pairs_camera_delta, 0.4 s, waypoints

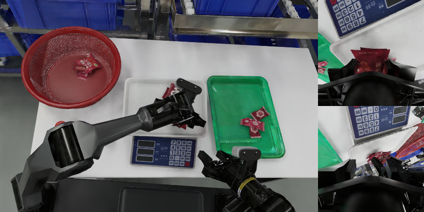R 153 144 685, -44 -39 81, -85 -10 -51, 56. L 66 28 771, 8 11 99, -90 -43 12, 57. Camera 857, 10 -40 -91

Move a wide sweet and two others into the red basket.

R: position x=+0 y=+0 z=+0 rotation rx=+0.0 ry=+0.0 rz=-0.1 grip=+1 | L: position x=-150 y=-77 z=+15 rotation rx=-0.8 ry=-3.5 rz=-4.8 grip=-41
